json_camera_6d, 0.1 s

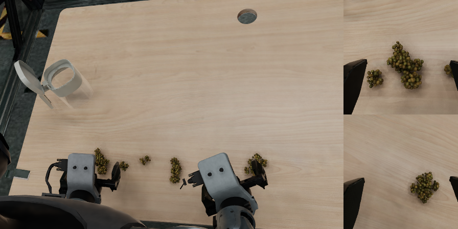R 113 106 653, 11 -42 90, 88 -38 -29, 82. L -161 108 761, 9 -51 86, 100 8 -6, 81. Camera 718, -23 -42 -88
{"right": {"position": [0.113, 0.106, 0.653], "rotation": [-0.461, -0.824, -0.328, 0.880, -0.379, -0.286], "gripper": 0.082}, "left": {"position": [-0.161, 0.108, 0.761], "rotation": [0.038, -0.858, -0.513, 0.995, 0.078, -0.057], "gripper": 0.081}}

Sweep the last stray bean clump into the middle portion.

{"right": {"position": [0.113, 0.106, 0.653], "rotation": [-0.461, -0.824, -0.329, 0.880, -0.379, -0.285], "gripper": 0.082}, "left": {"position": [-0.165, 0.111, 0.775], "rotation": [0.034, -0.859, -0.511, 0.996, 0.069, -0.050], "gripper": 0.082}}
